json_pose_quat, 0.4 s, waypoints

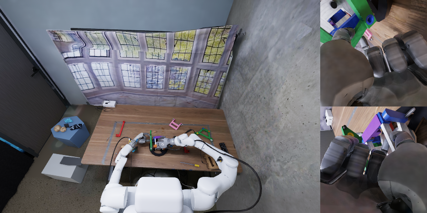R 490 -21 114, 71 7 -70, 9 -100 0, 5, tips -46 -161 228, -45 -171 227, -23 -147 130, -4 -151 127, 16 -156 123. L 534 89 85, -3 -90 -44, 96 10 -28, 14, tips -65 154 221, -65 177 221, -30 149 127, -9 149 125, 11 154 120. Camera -87 5 1293, 65 0 -76, 2 -100 1
{"right": {"position": [0.490, -0.021, 0.114], "rotation": [0.020, -0.922, -0.043, -0.384], "gripper": 0.005, "thumb": [-0.046, -0.161, 0.228], "index": [-0.045, -0.171, 0.227], "middle": [-0.023, -0.147, 0.130], "ring": [-0.004, -0.151, 0.127], "little": [0.016, -0.156, 0.123]}, "left": {"position": [0.534, 0.089, 0.085], "rotation": [0.304, 0.511, 0.676, -0.435], "gripper": 0.014, "thumb": [-0.065, 0.154, 0.221], "index": [-0.065, 0.177, 0.221], "middle": [-0.030, 0.149, 0.127], "ring": [-0.009, 0.149, 0.125], "little": [0.011, 0.154, 0.120]}}

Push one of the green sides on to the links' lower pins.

{"right": {"rotation": [0.019, -0.922, -0.043, -0.384], "gripper": 0.000, "thumb": [-0.047, -0.160, 0.228], "index": [-0.045, -0.172, 0.227]}, "left": {"position": [0.535, 0.084, 0.085], "rotation": [0.304, 0.510, 0.676, -0.436], "gripper": 0.000, "index": [-0.064, 0.176, 0.221]}}
